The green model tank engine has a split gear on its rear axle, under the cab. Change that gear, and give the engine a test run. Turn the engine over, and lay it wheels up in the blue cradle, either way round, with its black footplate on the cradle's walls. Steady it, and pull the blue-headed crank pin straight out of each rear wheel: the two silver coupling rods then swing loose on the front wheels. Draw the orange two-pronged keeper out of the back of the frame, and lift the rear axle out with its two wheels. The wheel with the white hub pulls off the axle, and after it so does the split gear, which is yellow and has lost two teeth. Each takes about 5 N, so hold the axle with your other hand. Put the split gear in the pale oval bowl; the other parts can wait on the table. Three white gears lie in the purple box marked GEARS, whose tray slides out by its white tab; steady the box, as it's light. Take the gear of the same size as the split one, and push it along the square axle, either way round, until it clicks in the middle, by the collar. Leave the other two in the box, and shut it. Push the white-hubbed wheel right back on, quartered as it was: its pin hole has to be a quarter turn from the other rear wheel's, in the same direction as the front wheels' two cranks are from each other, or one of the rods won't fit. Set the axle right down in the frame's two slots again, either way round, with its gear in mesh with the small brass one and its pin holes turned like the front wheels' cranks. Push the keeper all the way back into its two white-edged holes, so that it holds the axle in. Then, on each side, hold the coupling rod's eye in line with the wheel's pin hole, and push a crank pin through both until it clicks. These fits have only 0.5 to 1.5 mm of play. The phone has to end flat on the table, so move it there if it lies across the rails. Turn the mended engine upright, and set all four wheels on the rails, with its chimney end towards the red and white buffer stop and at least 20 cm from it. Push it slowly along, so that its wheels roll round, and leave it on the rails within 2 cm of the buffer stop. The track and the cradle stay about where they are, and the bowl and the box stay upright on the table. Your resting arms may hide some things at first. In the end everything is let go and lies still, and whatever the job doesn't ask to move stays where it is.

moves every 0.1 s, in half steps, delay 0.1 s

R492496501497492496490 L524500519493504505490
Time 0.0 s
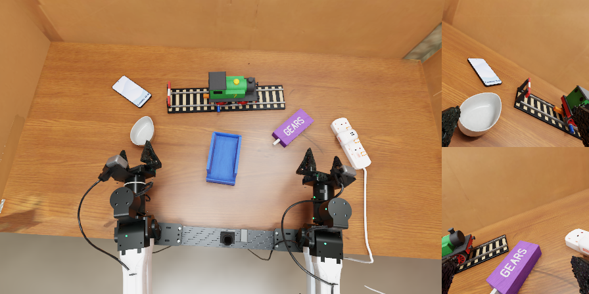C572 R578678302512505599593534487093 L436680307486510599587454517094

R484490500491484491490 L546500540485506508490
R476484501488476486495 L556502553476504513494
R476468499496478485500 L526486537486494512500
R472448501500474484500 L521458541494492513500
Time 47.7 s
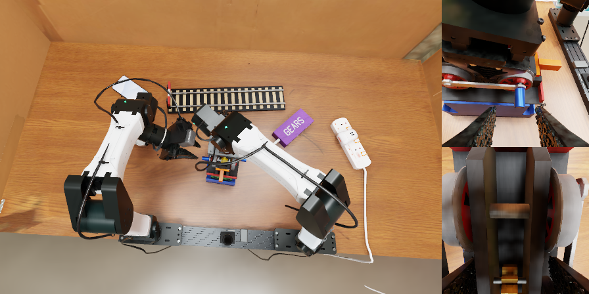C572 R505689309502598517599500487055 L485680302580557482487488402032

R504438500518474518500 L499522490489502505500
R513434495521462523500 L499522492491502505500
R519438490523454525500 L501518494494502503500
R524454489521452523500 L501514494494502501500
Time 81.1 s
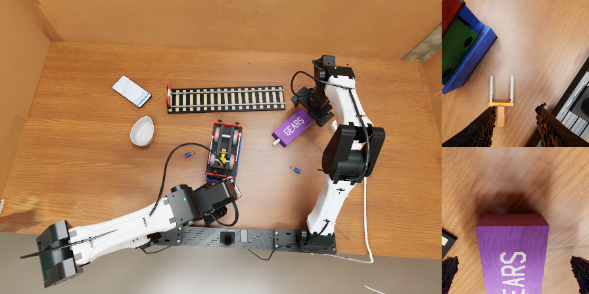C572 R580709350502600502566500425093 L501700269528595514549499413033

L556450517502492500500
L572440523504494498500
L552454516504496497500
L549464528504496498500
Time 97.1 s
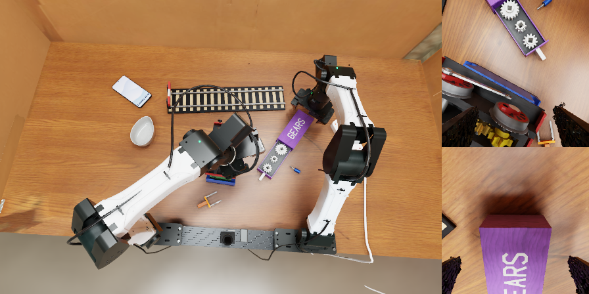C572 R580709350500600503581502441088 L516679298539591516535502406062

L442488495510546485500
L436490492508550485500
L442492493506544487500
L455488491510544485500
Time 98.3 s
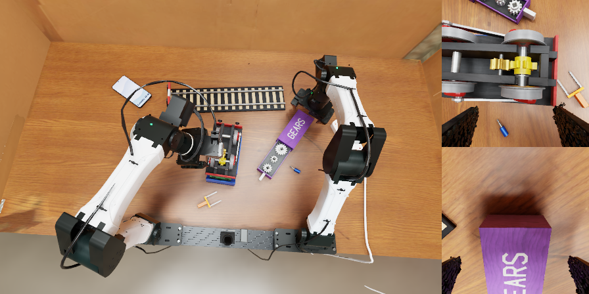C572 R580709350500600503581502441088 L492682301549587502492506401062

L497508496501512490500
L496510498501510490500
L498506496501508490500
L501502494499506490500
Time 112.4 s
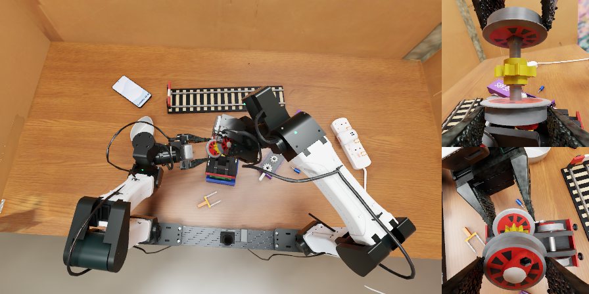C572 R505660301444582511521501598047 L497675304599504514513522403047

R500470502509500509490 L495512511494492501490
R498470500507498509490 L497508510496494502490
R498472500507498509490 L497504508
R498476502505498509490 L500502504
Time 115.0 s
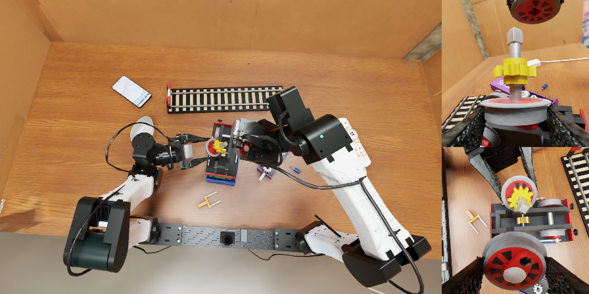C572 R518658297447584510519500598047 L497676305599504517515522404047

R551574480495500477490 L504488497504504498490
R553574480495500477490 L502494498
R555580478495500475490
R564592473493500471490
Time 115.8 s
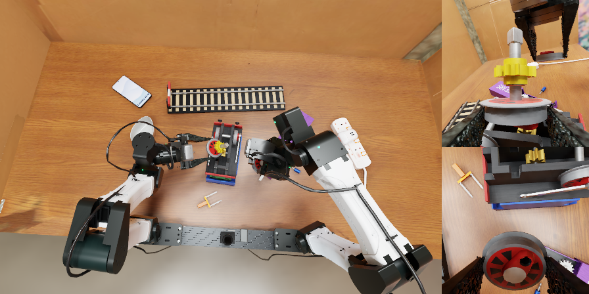C572 R530675292462592508520500598047 L498674304599503514513525404047

R555574474493500477490
R556574472493500475490
R558578471493500475490
R569588466491500471490
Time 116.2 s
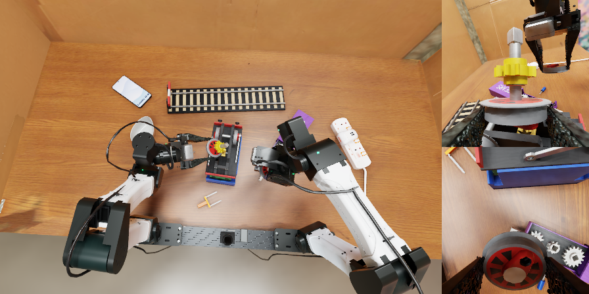C572 R538686289471595506521500598047 L498674304599503514513525404047

R556572470491500475490
R558572469491498475490
R562578467491498473490
R569588460489500471490
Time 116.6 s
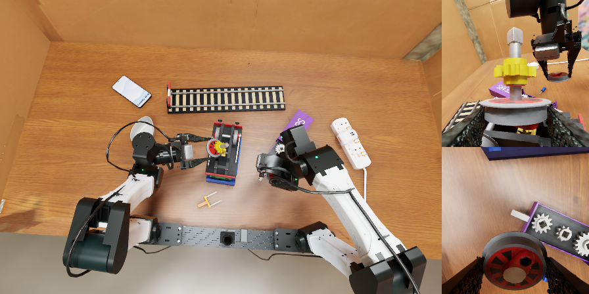C572 R545695287479598505521500598047 L498674304599503514513525404047

R557570465491498475490
R559570465491498475490
R558570467491498475490
R559574461489500474490
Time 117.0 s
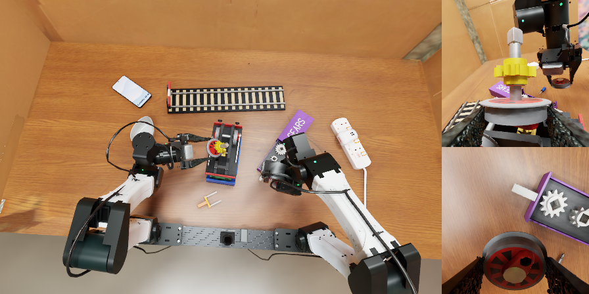C572 R552705285487599504521499598047 L498674304599503514513525404047

R555566460489500476490
R543552463488498480490
R532548468488498484490
R526548471490498487490
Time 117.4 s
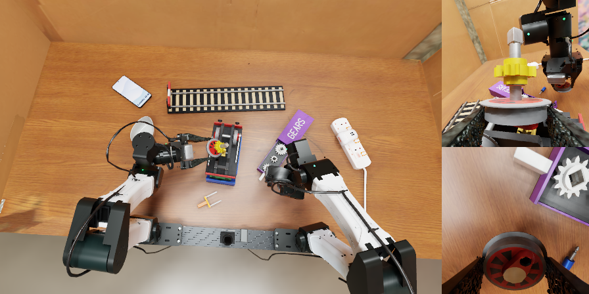C572 R557711283493600504522497598047 L498674304599503514513525404047

R524552469488500486490
R522548466487500488490
R522544466487500488490
R520538466487500488490
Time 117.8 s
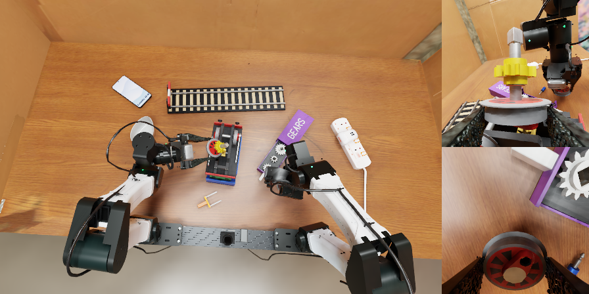C572 R557716284494600505521497598047 L498674304599503514513525404047

R520538466487500488490
R520540468487500490490
R520540466487500490490
R520536464485500490490
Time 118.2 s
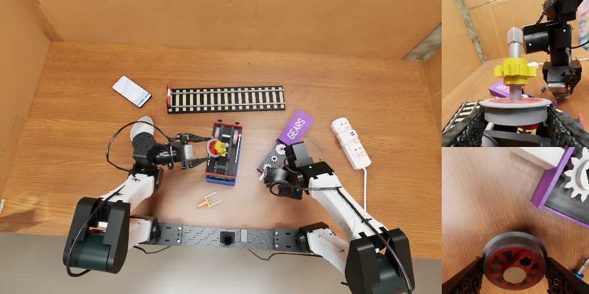C572 R558718284494600505521497598047 L498674304599503514513524404047

R518530464487500488490
R518526466487500488490
R518524468489500491490
R518524468489500491490
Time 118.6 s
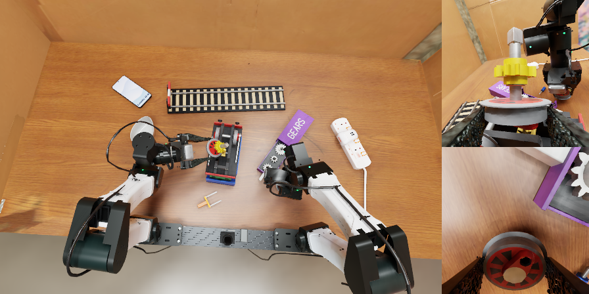C572 R558719283494600504521497598047 L498674304599503514513524404047

R518524468487500490490
R515518474491500491490
R510510485495500493490
R505504491
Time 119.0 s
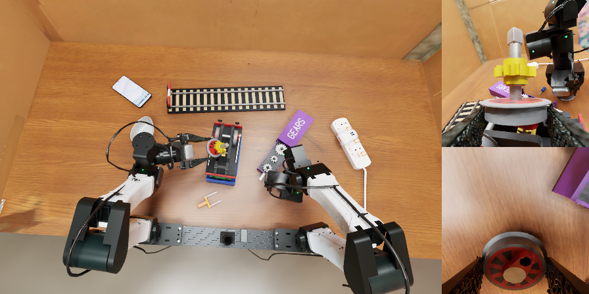C572 R560722280498600500521500598047 L498674304599503514513524404047

R500502496
R498502496
hold
hold
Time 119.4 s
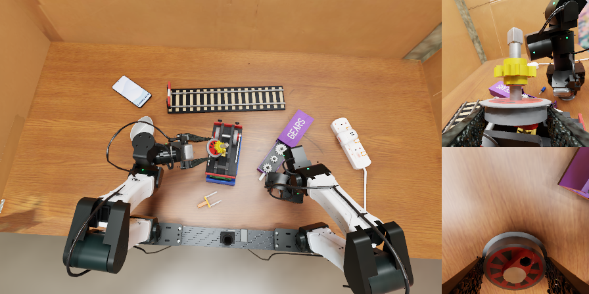C572 R560722280499600500521500598047 L498674304599503514513524404047

hold
hold
R498500498500500502525
R500500500500500502525
R500500500500500502517
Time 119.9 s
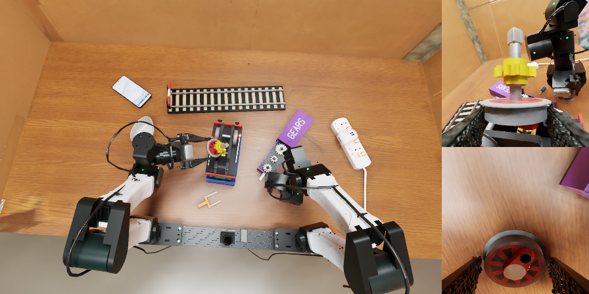C572 R560722280499600499522501598062 L498674304599503514513525404047

hold
hold
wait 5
R500482498
R500466496498500500500
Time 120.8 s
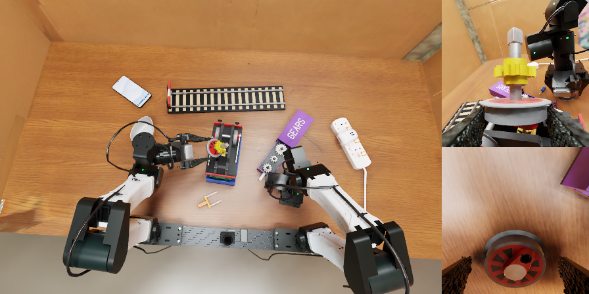C572 R560722279499600499521501598071 L498674304599503514513525404047

R489430507502500504500
R474400529509502509500
R441382553518502520500
R414380560518502530500
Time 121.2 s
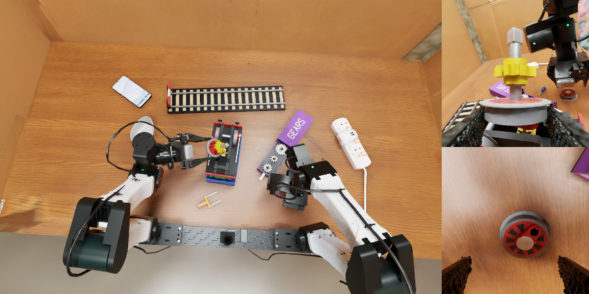C572 R560712277500600494521506598071 L498674304599503514513525404047

R398380558518504536500
R393380552513506540500
R389380549511506542500
R388380547509506541500
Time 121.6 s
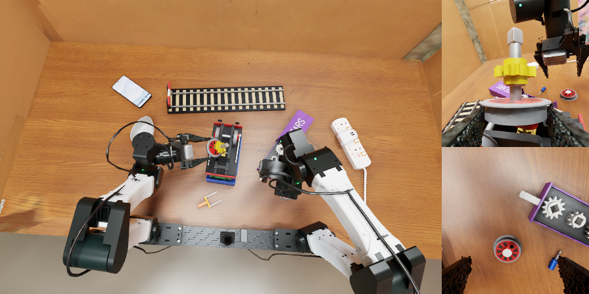C572 R547694285484599502518501598071 L498674304599503514513525404047

R388380545507506541500
R390378541505506543500
R391378539505504543500
R391378537503504543500
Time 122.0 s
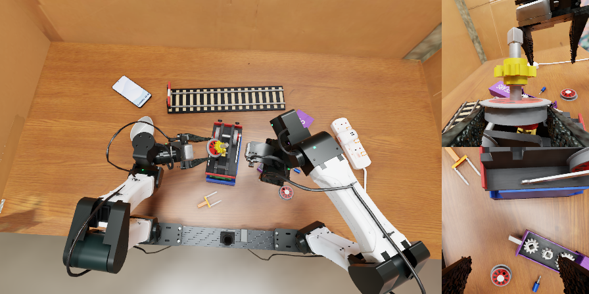C572 R531677292466594507518500598071 L498674304599503514513525404047

R391376535503504541500
R393376531503504541500
R419414520500504530500
R446454510498504520500
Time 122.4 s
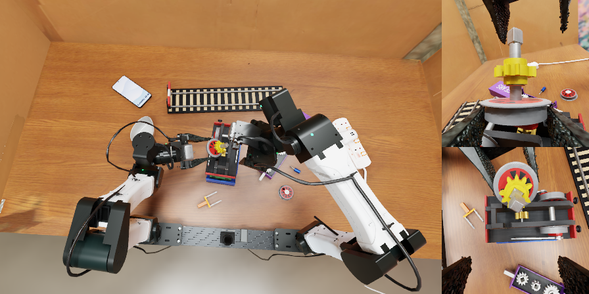C572 R515660299450586510518499598071 L498674304599503514513525404047

R463480506496502514500
R467484510501502512500
R469486508501502510500
R469488506501502508500
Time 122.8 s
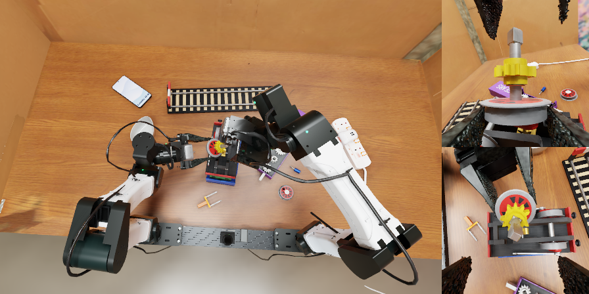C572 R511658300446584510519501598071 L498674304599503514513525404047

R475490505499502508500
R481490506499502506500
R485488504499502506500
R485488504
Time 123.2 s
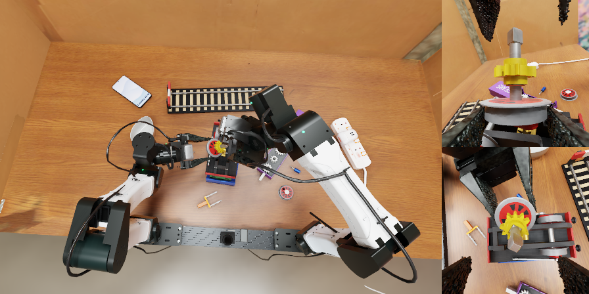C572 R509658300445583510520501598071 L498674304599503514513525404047

R488488503501500506500
R488488503501500506500
R490488501
R492490501
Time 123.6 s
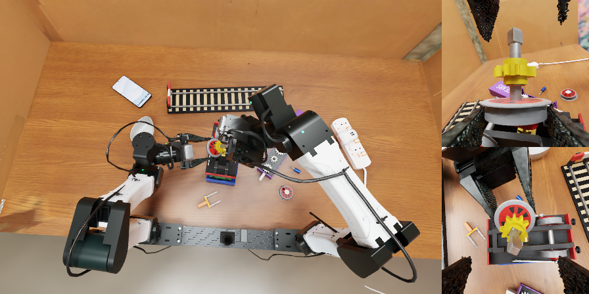C572 R508658300445583510520501598071 L498674304599503514513525404047

R494490503
R496490503
R498494502
hold
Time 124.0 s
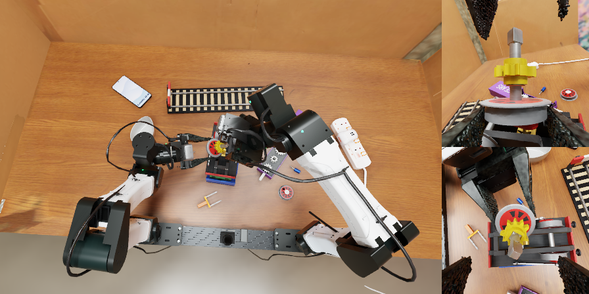C572 R507657300443582510520502598071 L498674304599503514513525404047

hold
hold
R490512503492514503483
R479524504483526504483
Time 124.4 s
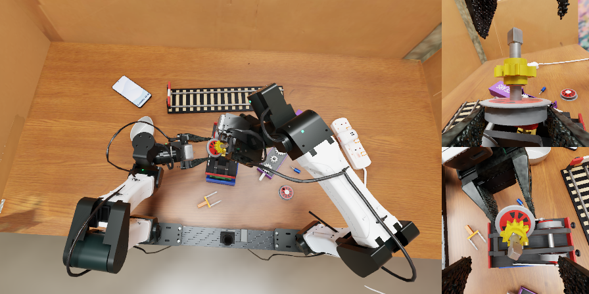C572 R507657301443581511520501598067 L498674304599503514513525404047

R486528500480524502492
R495546495474526497500
R494552497476524497500
R494552497478522497500
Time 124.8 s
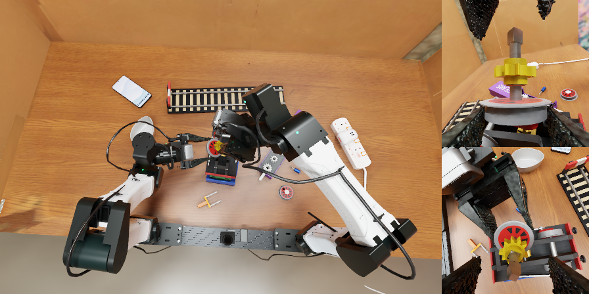C572 R503656302440579513529506596054 L498674304599503514513525404047

R498548496480520496500
R502544496485514492500
R502544496489508493500
R502546498493506491500
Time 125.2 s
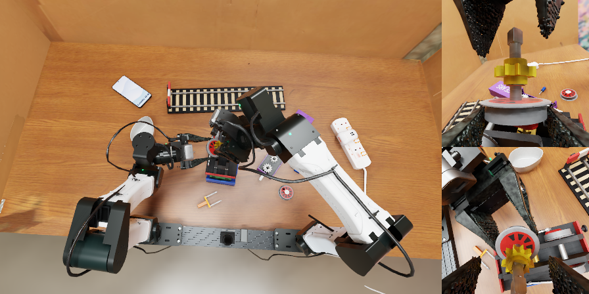C572 R501659302439578512536514592054 L498674304599503514513525404047

R502548498493504491500
R504544498495504491500
R508540499495504489500
R510536497495504489500
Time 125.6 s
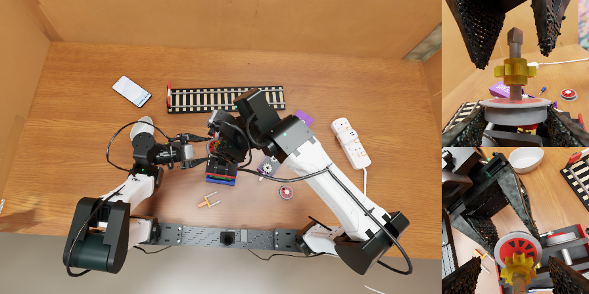C572 R499662303439578512537515592054 L498674304599503514513525404047

R512534497495504489500
R514532498495504489500
R514532498495504489500
R514532498497504490500
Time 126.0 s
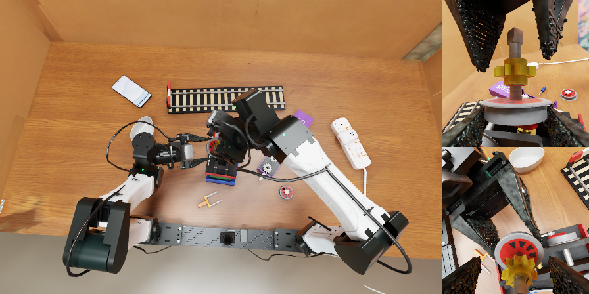C572 R498662302439578512537516591054 L498674304599503514513525404047

R512526499497502492500
R508516499
R504506500
R504504498
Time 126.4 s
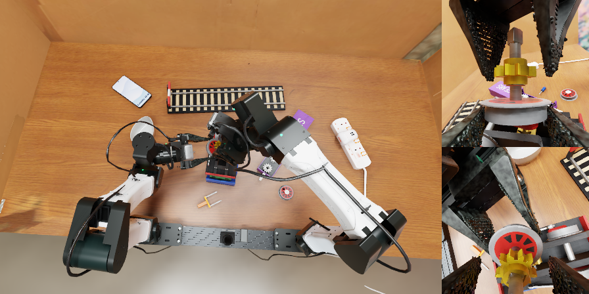C572 R500665302442581511539515591054 L498674304599503514513525404047

hold
hold
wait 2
R500500498500500500460
R500500498500500500460
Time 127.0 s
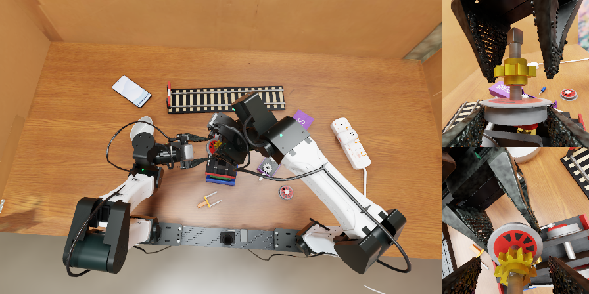C572 R500666302442581511539515591044 L498674304599503514513525404047

R500498500500500500481
R500498500500500500483
R500498500500500500483
R500498500500500500483
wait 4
R502494502502502502490 L498502504498498500490
R503490504 L493506507498496502490
R503486504504502502490 L493510509496494502490
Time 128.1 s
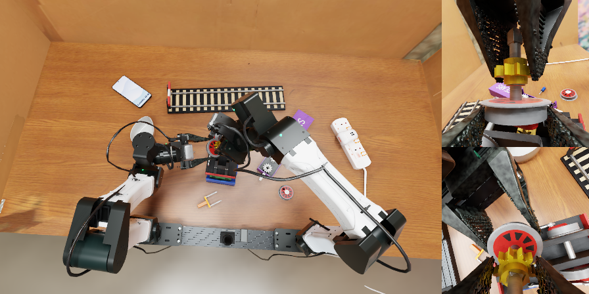C572 R500666302443581511539515591033 L498674304599503514513524404047

R502482504505502505490 L493510507496494502490
R502476504505502507490 L493510509496492502490
R502472504507502507490 L493512509496492502490
R501468506507502507490 L491516511494490501490
R501464506509502509490 L490518513494490501490
R501464506509502509490 L491518511494490501490
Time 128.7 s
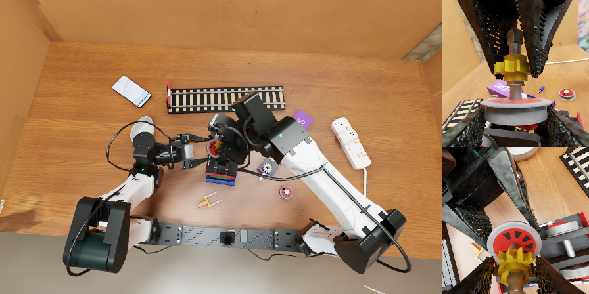C572 R500666302443582511540515590033 L498675304599503514513522403047

R502464504509500509490 L491514511494490501490
R500466502507500509490 L491512509494490501490
R498466502507500509490 L491512509494490501490
R498466502507500509490 L491512509494490501490
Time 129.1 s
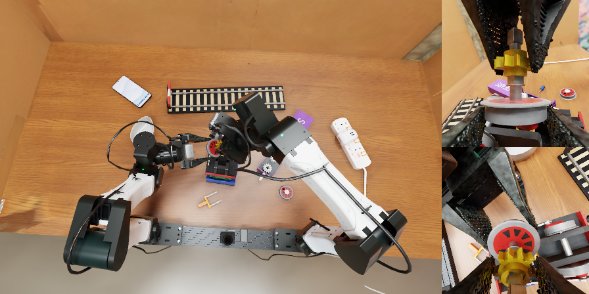C572 R501666303444582512541514590033 L498675305599504515513522403047

R498466502507500509490 L491512507496492502490
R496468502507500509490 L491510507496492502490
R496468502507498509490 L493508507496494502490
R496470502505498509490 L493508505496494502490
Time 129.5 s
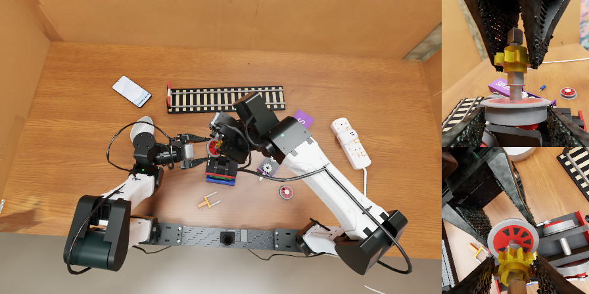C572 R501666303444582513541514590033 L497676305599504515514522403047

R496472502505500509490 L495508505498494502490
R496476502505500507490 L495508505496494500490
R496480500503498506490 L497508506
R496482502503498506490 L498510504494496501490
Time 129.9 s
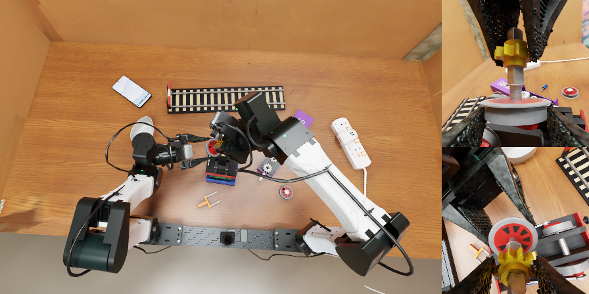C572 R501665303443581513541514590033 L497675305599504517515523404047

R496482502503500504490 L500510504492498501490
R496484502503500504490 L500508504494498501490
R496484502 L500508504
R496484502 L499508506
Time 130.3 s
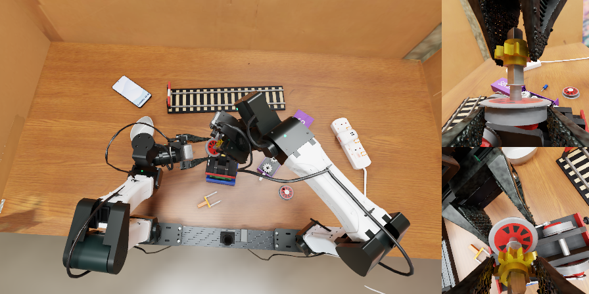C572 R501664303442581513541514590032 L497675305598504517516523404047

R496484502 L499510506
R496486502 L500510504
R496486500 L500510504
R498488500 L500512504494498499490
R498488500 L500512504494500499490
R498492500 L500516502490500501490
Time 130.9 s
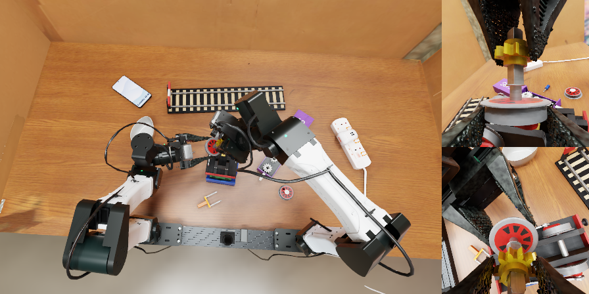C572 R501663303442580514540513591032 L496674306598503518517526405047

L500518500488500501490
L500518500488500501490
L500518500488500501490
L500518500490500501490
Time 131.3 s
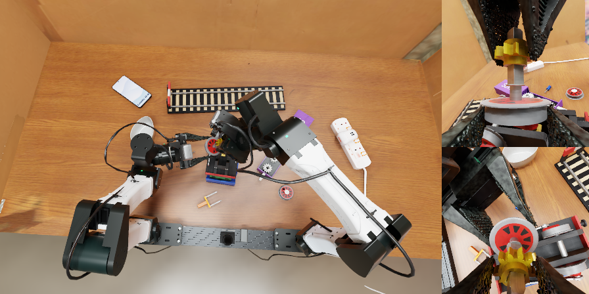C572 R501663303442580514540513591032 L496674306598503518517527405047

R504490497500498502490 L502516496490502501490
R511482493500496502490 L505516493490504501490
R517476490 L507514493490506501490
R523470491500496500490 L507516495490506501490
R527468493 L507516495490504501490
R523478495 L507514495492504501490
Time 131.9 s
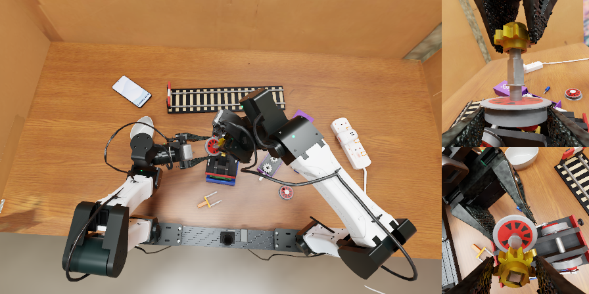C572 R503658302441579515540513591033 L497673305598503518516526405047

R521488490494498497490 L507514493494506501490
R529540491482498484490 L509486489508512497490
R534584506471500470490 L512476481512516497490
R535590512470502466490 L513474479512518497490
